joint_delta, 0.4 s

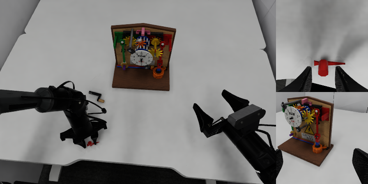R joints -14 70 -10 -55 -58 27, 285 -219 219, 84 51 -17, 52 -85 -1, 90. L joints -31 105 -47 -14 47 -43, 189 144 27, -25 -9 -96, 38 -92 -1, 29. Camera 16 -43 702, 50 5 -87, 10 -99 0

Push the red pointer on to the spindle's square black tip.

R500500500500500500501 L496512510495477505501
